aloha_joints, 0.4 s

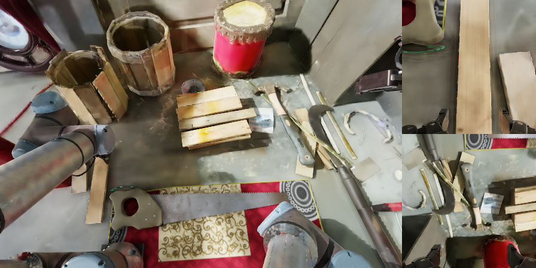R joints 45 -128 112 -95 -70 -40, 371 -349 425, 49 1 -87, 0 100 1, 88. L joints 91 -85 131 -123 -91 -3, 348 434 37, -21 -2 -98, -9 100 0, 69. Camera 93 21 779, 44 2 -90, -1 -100 -2
[1.583, -1.486, 2.282, -2.144, -1.586, -0.057, 0.79, 0.791, -2.233, 1.952, -1.658, -1.217, -0.698, 1.00]

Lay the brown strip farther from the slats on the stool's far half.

[1.584, -1.425, 2.308, -2.230, -1.586, -0.055, 0.74, 0.791, -2.233, 1.952, -1.658, -1.217, -0.698, 1.00]
